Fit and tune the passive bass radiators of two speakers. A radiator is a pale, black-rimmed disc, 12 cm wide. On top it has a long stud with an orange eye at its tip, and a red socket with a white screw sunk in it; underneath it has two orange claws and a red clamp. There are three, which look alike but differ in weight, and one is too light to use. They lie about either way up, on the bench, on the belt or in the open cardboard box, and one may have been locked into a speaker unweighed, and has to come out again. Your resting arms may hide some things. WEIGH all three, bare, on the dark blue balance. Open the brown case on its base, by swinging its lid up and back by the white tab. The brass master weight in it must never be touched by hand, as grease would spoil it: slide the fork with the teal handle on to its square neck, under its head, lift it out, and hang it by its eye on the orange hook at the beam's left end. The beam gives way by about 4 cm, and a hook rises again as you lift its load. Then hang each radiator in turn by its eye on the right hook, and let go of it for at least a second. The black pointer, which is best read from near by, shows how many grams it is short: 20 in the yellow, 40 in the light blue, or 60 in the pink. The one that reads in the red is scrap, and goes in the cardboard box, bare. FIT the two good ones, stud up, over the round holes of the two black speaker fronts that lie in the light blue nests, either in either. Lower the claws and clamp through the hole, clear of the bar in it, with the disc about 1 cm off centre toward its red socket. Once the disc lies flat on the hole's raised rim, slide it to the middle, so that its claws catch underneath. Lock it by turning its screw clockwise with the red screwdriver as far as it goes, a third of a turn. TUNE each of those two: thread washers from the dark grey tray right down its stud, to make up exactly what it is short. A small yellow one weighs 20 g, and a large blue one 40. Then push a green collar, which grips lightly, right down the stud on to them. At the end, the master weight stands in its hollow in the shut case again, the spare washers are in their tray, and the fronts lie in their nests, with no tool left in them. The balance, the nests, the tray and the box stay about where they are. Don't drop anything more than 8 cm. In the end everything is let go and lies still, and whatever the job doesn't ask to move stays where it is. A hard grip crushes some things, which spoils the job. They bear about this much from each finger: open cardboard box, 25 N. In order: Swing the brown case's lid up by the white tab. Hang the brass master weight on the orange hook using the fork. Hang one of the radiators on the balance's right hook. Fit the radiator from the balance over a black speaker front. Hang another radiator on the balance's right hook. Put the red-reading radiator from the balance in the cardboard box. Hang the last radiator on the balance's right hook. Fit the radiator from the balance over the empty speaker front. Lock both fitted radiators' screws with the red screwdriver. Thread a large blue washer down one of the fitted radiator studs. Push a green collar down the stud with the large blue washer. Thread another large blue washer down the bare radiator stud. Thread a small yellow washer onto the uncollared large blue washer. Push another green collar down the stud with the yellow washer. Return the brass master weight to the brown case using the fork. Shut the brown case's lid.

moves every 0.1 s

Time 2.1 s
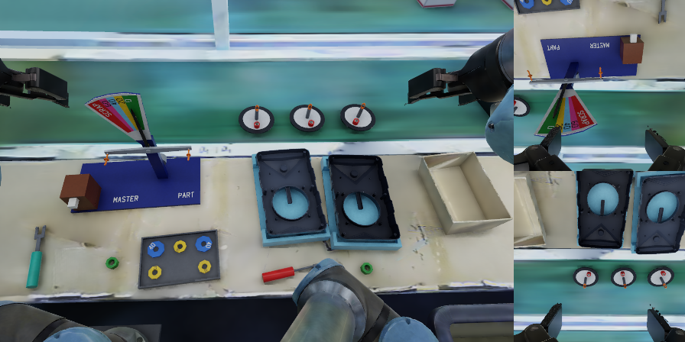C558 R580595350498587550400499497088 L413596345499588548400500497087

L496515497499500500460
L491529495498499500460
L484553490496499500460
L480565488494498500460
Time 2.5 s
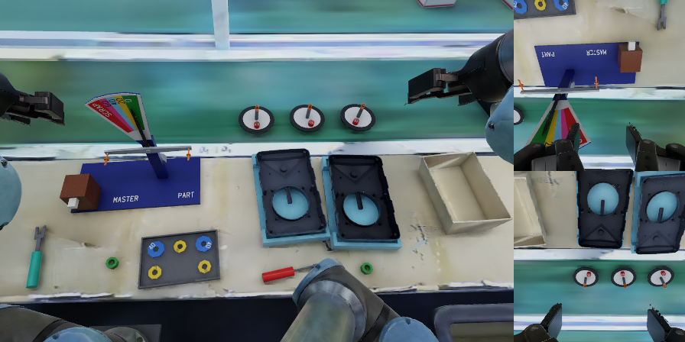C558 R580595350498587550400499497088 L411605343498589546400500496052

L476577485493498500460
L476578486493498499460
L476580486494499499473
L476580486493499499488
